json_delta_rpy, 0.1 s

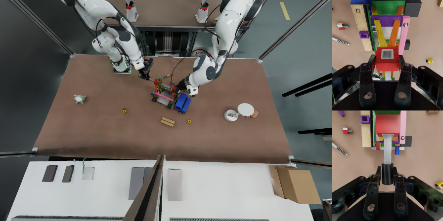R 328 -147 283, 9 20 -98, 91 -41 0, 24. L 438 94 290, -20 -45 -87, 91 -42 1, 41. Camera 877 25 1053, -31 0 -95, -2 100 0

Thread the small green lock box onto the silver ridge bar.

{"right": {"grip": 0.00}, "left": {"grip": 0.01}}
